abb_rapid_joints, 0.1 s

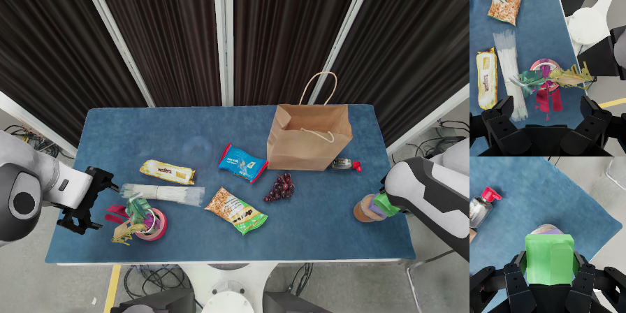R joints -2 -10 -28 -149 -7 140 -19, 375 -460 174, 0 1 -100, -77 -64 0, 56. L joints 9 -36 7 -159 -7 117 77, 306 299 251, -5 -20 -98, -97 24 0, 85. Camera 179 -33 869, 41 3 -91, 4 -100 -1
T_ROB_R: MoveAbsJ [-1.9,-9.7,-27.9,-148.9,-7.1,139.8,-18.6], vmax, fine, tool0;
T_ROB_R: g_MoveTo 55.6;
T_ROB_L: MoveAbsJ [8.5,-36.4,7.1,-159.3,-7.3,117.0,76.6], vmax, fine, tool0;
T_ROB_L: g_MoveTo 84.8;

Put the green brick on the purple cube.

T_ROB_R: MoveAbsJ [-2.0,-9.6,-27.8,-149.3,-7.0,140.2,-18.5], vmax, fine, tool0;
T_ROB_R: g_MoveTo 15.5;
T_ROB_L: g_MoveTo 85.0;
